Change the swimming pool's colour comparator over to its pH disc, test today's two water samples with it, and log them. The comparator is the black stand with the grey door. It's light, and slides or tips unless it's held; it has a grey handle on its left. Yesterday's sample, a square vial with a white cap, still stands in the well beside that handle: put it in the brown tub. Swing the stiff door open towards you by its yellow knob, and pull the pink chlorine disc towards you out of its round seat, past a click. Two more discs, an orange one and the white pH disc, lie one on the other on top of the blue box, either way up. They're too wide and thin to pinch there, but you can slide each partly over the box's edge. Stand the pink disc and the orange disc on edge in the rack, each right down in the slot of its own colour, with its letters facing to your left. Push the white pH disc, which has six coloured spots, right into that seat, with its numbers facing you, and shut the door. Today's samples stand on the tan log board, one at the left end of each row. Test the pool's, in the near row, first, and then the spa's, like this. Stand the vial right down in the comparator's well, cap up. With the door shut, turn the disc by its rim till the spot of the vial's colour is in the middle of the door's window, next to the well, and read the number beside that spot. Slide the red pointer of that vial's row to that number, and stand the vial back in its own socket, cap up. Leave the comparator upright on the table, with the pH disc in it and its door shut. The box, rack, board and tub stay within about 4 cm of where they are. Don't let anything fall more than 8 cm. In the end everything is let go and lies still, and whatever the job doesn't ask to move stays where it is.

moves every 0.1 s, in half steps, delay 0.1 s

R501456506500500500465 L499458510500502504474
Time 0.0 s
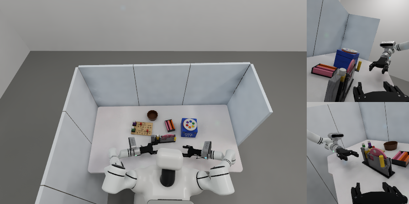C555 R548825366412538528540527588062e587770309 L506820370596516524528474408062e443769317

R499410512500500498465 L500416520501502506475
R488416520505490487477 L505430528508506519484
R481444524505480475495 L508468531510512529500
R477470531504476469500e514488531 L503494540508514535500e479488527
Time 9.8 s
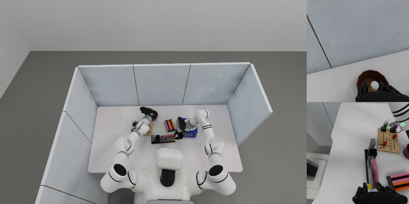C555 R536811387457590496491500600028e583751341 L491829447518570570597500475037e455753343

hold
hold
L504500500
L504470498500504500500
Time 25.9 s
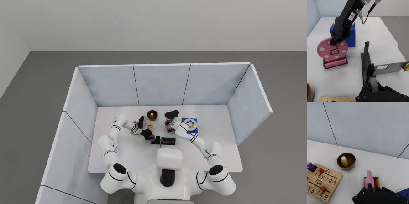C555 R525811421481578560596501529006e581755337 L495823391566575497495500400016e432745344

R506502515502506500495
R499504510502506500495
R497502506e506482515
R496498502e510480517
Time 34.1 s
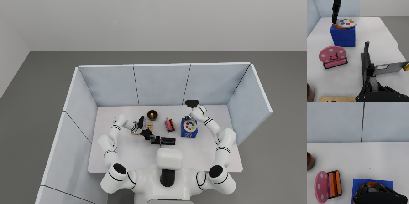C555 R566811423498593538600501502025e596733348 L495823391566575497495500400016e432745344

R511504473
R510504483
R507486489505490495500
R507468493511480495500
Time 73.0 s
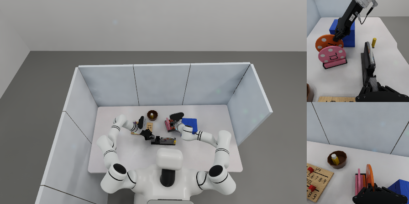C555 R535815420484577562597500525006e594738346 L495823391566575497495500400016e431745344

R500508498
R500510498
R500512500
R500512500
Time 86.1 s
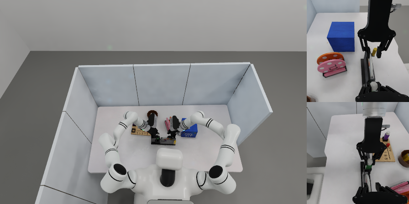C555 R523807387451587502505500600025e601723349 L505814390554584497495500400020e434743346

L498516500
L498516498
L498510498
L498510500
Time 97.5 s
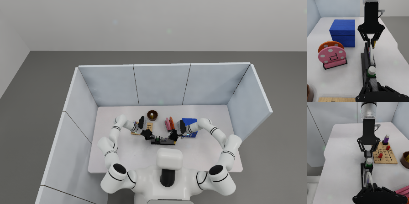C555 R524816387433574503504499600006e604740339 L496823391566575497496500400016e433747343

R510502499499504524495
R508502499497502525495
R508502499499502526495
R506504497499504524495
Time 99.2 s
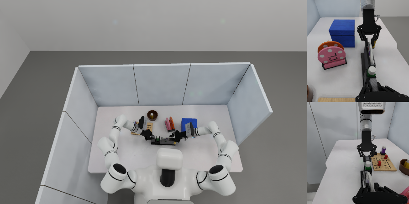C555 R526817387416555504505500600017e601748336 L496823390566575497495500400016e433747343

R492502499498500468500
R491496505504498463500
R495498509503498461500
R489494509504496463500
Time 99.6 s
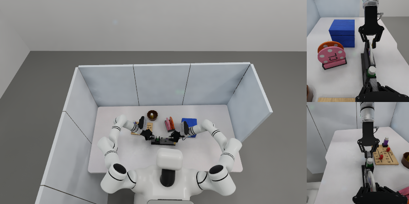C555 R525818386430571503506502600017e604742338 L496823390566575497495500400016e433747343

R487492510504496463500
R485494508502496464500
R483494508502496464500
R482496504501496462500
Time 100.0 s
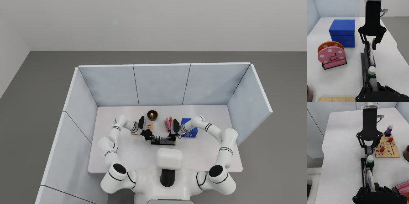C555 R523818387452587502507502600017e598731347 L496823390566575497495500400016e433747343

R480496500501494462500
R484496502502494480500e444486521
R484498502502496482500e447494512
R494506499499500474500
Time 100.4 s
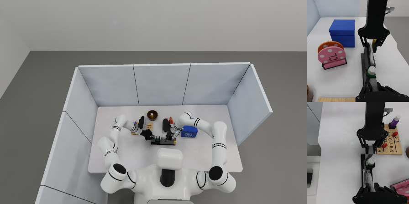C555 R521818387471596502506500600017e585724354 L496823390566575497495500400016e433747343

R483500496499496476500
R483500496499496478500
R488504497499498474500
R486504498499498476500
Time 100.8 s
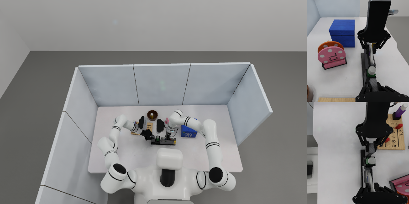C555 R520819388489599501506500600017e571722356 L496823391566575497495500400016e433747343

R487502493499496488500
R493500493
hold
hold
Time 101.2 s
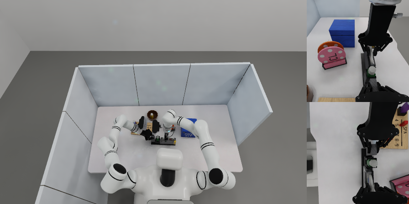C555 R519819387496600500504500600017e562722355 L496823391566575497495500400016e433747343

hold
R498500500500500498483
R498500500500500500483
R498500498500500500492
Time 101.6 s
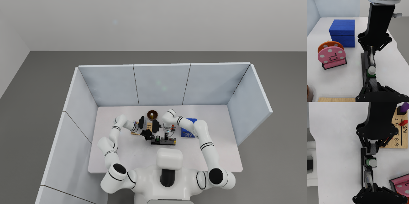C555 R519819387497600500505500600007e561722355 L496823391566575497495500400016e433747343

R498500498500500500495
R498500498500500500495
R498500498500500500495
R504496500500500516495
R508490499502500532495
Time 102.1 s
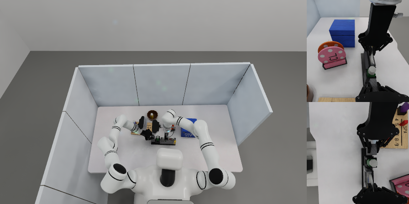C555 R519819387496600500504500600006e564722355 L496823391566575497495500400016e433747343

R512490503501504542495
R513492505501504542495
R513494505501504540495
R514496502501504540495
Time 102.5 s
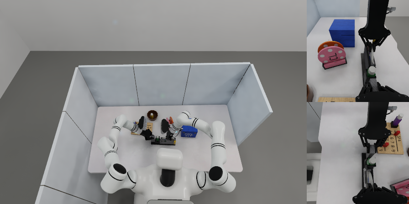C555 R521817387469595501503500600006e586726353 L496823391565576497495500400016e433747343

R514496500501504540495
R514498500501504540495
R514500500501504540495
R514500500499506540495
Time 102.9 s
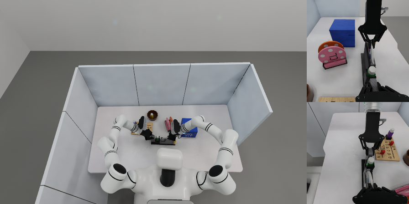C555 R523816387444583502502498600006e601735344 L496823391565576497496500400016e433747343

R512504499498506536495
R510506497498504530495
R507504495497502525495
R506504497497502525495
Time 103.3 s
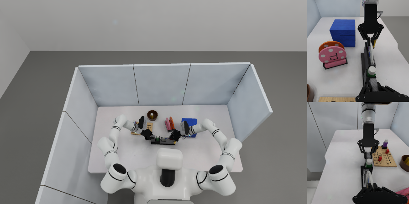C555 R525816387426567504503498600006e604744337 L496823391566576497496500400016e433747343

R506504497499502528495
R506504497499504526495
R502504498498504514495
hold
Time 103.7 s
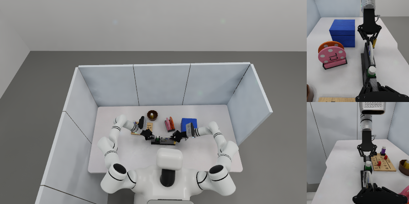C555 R527817387416553505505499600006e600749335 L496823391566575497495500400016e433747343

hold
hold
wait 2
R498498502500500500521 L500502500500500500515
R500498502500500500521 L500502500500500500515
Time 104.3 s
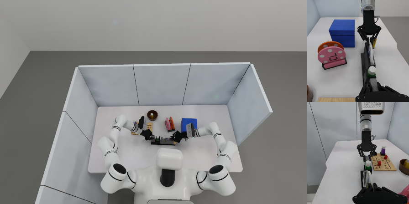C555 R527817387415553505505499600007e599749336 L496823390566575497495500400017e433747343

R500500500500500500516 L500500500500500500512
hold
hold
hold
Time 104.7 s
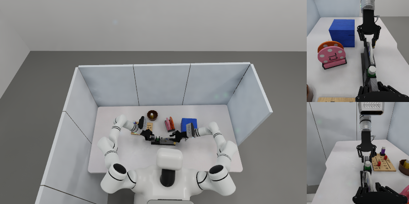C555 R527817387415553505505499600025e600748336 L496823390566575497495500400029e432747342

hold
R498478498499500488500 L498464504500494500500
R494456499497500476500 L499428506500488502500
R499460506502498470500 L490446513502476504500
R503482508502498464500 L484482518501466506500
R495482507504498463500 L484504516499462506500
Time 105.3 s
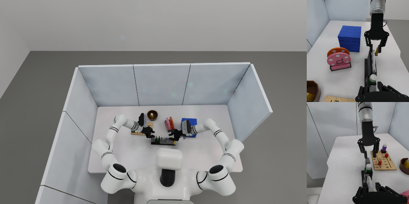C555 R525811386425566503506502600025e606742337 L497813392565576505509499400029e426747338

R493478509504496463500 L488502518501464506500
R493480509504496463500 L488504518501464506500
R489476509504498463500 L490504519501464506500
R493484505503496477500 L490504517501464506500
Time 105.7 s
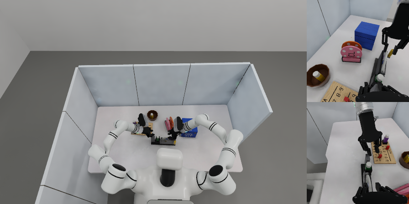C555 R523808386445583502506502600025e604730345 L495813396558578521537498407029e421750332

R499490506503496492500 L492504517501464506500
R506502501 L494506517500464504500e514526480
R504502502e502508498 L496504517500464504500e522530483
R504502502e502508496 L496506515498464504500
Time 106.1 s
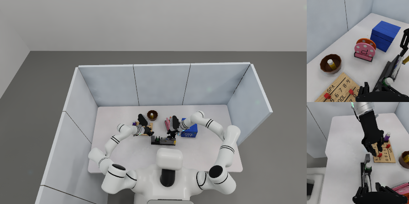C555 R522806387450587502504500600025e601726348 L493813400547580536561499421029e422754328

L496506515498464504500
L496508515497464504500
L496508515498464502500
L498508516498466502500
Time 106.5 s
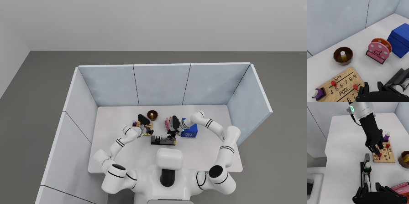C555 R522806387450587502505500600025e601726348 L491814404534582546581499441029e428758327

L496512515496464502500
L494516517496464502500
L492518517498464502500
L482532520498464502500
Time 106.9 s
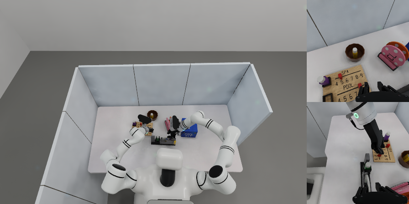C555 R522806387450587502505500600025e601726348 L489817408519583552594499466029e436762328

L477542523498466502500e523500511
L486530514498480500500e500488518
L490522513502490502500
L484528514502488502500
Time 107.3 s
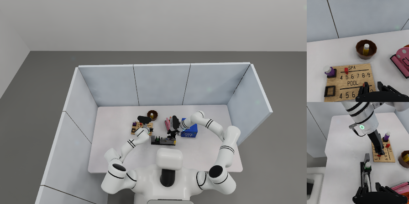C555 R522806387450587502505500600025e601726348 L485823411509584554599499485029e441762330

L487536506498490500500
L495528505500494500500e490488515
L496516502e481480522
L491508507
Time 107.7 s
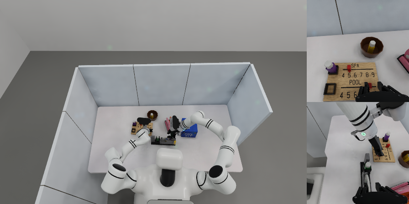C555 R522806387450587502505500600025e601726348 L484830412505584554600499491029e441762331

L493510507
L498516500
L498514498e488482518
L500512498e484478522
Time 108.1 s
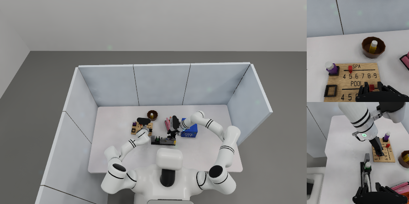C555 R522806387450587502505500600025e601726348 L483832412505584554600500491029e439760332

L491506509
L495508505
L498510498
L500506500e495488511
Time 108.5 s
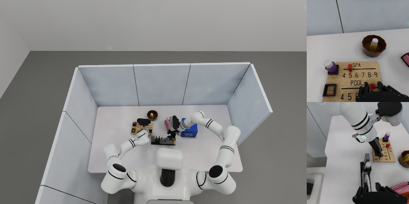C555 R522806387450587502505500600025e601726348 L483834413505584554600500491029e438758334

Le495488513
L497496506
L496498502
hold
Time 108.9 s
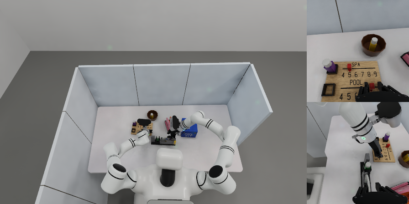C555 R522806387450587502505500600025e601726348 L483834412505584554600500491029e437757336

hold
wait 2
L498500500500498500471
L498500500500498500471
L498500500500500500483
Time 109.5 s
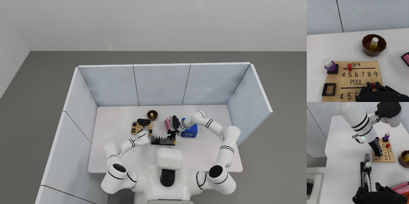C555 R522806387450587502505500600025e601726348 L483834413505584554600500492015e437757336

L500500500500500500489
L500500500500500500489
L500500502500500500489
L492500501
L486500502
L482500502
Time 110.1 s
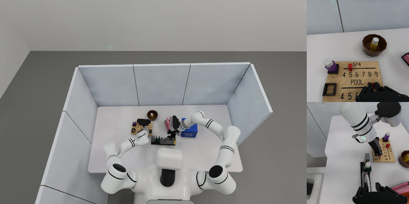C555 R522806387450587502505500600025e601726348 L482834413505584554600500492012e436756336

L482500502
L482500502e483486508
L484500502e483484510
L484500504
